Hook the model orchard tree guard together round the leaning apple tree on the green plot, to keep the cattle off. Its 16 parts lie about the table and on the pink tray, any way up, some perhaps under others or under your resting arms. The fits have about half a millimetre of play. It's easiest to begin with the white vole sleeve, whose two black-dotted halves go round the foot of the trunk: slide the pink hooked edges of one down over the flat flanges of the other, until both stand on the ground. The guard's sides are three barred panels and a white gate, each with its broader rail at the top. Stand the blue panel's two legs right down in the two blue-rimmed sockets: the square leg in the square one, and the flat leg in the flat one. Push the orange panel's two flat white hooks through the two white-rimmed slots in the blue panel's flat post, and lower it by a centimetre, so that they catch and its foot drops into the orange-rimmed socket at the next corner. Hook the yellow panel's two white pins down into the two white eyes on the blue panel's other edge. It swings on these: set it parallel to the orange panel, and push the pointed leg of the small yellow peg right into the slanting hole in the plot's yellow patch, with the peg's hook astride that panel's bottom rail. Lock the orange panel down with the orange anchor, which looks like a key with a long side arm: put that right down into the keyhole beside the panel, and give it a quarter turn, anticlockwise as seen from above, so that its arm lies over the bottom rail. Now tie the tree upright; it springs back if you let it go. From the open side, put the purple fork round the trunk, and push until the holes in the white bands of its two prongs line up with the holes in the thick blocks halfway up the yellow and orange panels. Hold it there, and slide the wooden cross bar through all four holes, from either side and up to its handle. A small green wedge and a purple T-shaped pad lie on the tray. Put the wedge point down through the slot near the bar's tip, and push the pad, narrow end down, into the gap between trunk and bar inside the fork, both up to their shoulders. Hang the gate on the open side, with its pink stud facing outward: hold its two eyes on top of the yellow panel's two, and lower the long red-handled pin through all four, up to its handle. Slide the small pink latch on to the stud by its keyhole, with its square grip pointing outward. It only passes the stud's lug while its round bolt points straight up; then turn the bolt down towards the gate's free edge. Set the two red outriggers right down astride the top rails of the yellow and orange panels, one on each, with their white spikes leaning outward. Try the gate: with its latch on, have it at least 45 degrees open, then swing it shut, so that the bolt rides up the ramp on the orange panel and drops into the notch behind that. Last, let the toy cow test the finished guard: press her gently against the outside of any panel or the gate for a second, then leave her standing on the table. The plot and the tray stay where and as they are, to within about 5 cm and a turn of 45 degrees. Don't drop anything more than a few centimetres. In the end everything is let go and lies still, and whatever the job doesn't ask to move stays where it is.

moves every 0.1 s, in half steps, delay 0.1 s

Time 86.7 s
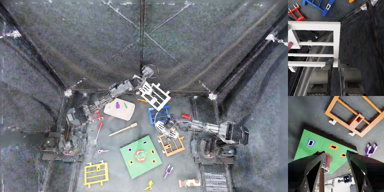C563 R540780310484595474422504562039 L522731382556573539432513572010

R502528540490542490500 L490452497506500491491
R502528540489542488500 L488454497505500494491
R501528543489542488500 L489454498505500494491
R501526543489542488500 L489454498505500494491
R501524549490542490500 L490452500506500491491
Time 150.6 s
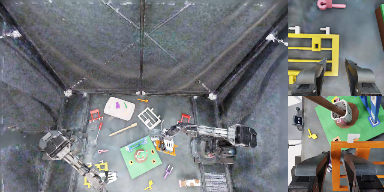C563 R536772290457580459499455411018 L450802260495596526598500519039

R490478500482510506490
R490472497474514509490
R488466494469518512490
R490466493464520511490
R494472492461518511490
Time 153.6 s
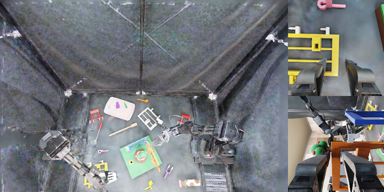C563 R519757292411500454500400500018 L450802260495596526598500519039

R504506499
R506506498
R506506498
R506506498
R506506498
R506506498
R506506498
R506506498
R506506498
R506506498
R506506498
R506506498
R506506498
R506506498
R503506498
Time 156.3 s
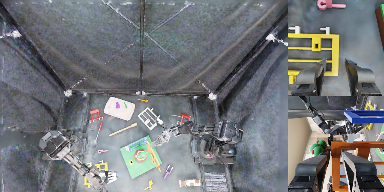C563 R519758292411500454500400500018 L450802260495596526598500519039

R499510506
R497512507
R497514507
R497512507
R497510510
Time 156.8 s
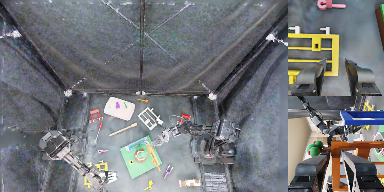C563 R519761293411500454500400500018 L450802260495596526598500519039

R495510511
R496508508
R494500509
R493498510
R492496516
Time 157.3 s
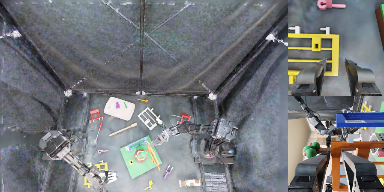C563 R519764295411500454499400501018 L450802260495596526598500519039

R490494514
R491492511
R491492509
R493494507
R493492507
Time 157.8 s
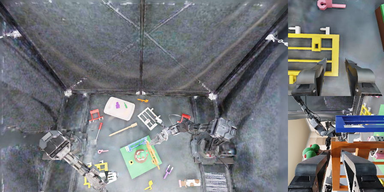C563 R518764296411500454499400500018 L450802260495596526598500519039

R493492505
R493492505
R495494503
R495494503
R495494503
R495492503
R495494503
R495494503
R495494503
R495496503
R497494502
R497496502
R497494502
R497496502
R497496502
R498494504
R497496502
R497494502
R497494502
R497494502
R497494502
R498494504
R497494502
R497494502
R497494502
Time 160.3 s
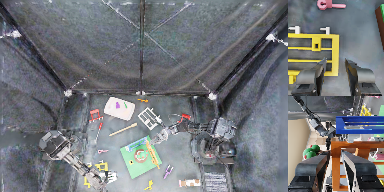C563 R518764296411500454500400500018 L450802260495596526598500519039

R497494502
R497494502
R497494502
R497494502
R497494502
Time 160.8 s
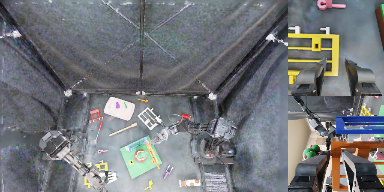C563 R518764296411500454500400500018 L450802260495596526598500519039

R497494502
R497496502
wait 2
R498498504
R496498508
R496500508
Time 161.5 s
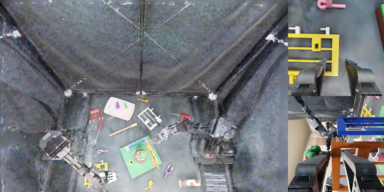C563 R518763297411500454500400500018 L450802260495596526598500519039

R495498511
R494498512
R493498515
R494498509
R494498509
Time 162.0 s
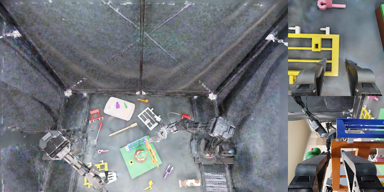C563 R517763299411500454500400501018 L450802260495596526598500519039

R493496510
R500500500
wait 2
R501498502
R503498500
hold
R501498502
R498498504502502499490
R497498507
R497498510
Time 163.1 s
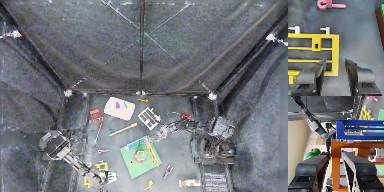C563 R517764300411500454499400500018 L450802260495596526598500519039

R497498510
R495498511
R495498511
R497498510
R495498511
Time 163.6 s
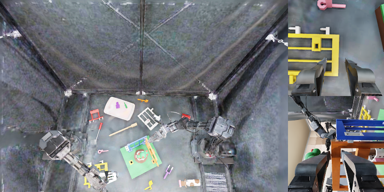C563 R516763300412501453499400500018 L450802260495596526598500519039

R495498511
R495498511
R497498510
R495498511
R495498511
R495498511
R495498511
R495498511
R497498510
R497498510
R497498507
R497498507
R497498507
R499498506
R497498507
R499498506
R499498506
R499498506
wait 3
R502504499
R502508499
R502512499
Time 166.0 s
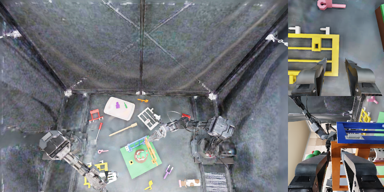C563 R516763301411501454499400500018 L450802260495596526598500519040

R502516499
R502514499
R502516499
R502514499
R502514499
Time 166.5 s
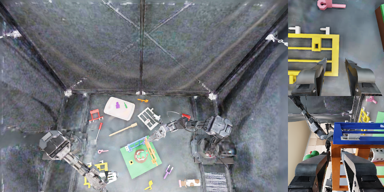C563 R516765301411500454499400501018 L450802260495596526598500519040

R502512499
R502508499
R500500500500500500490
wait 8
R500500497500500500524
R500500497500500500524
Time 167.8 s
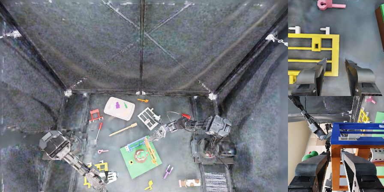C563 R516766302411500454499400501020 L450802260495596526598500519040

R502500499500500500519
hold
hold
R502500496
hold
R502500496
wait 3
R502498496
hold
L498504501
L497512502
L497512502
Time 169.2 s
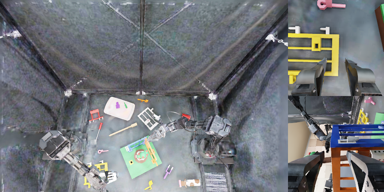C563 R515766302411501454499400501040 L450802259495597525598500519040

L493514505503502500500
L493516507
L493514505
L495516506
L496520508
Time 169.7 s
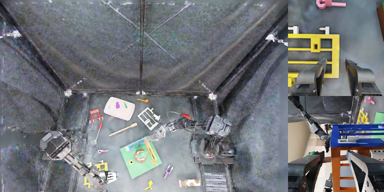C563 R515766302411500454499400501040 L449804260495596526598500518040

L495516506
L496516508
L496518508
L496516508
L496516508
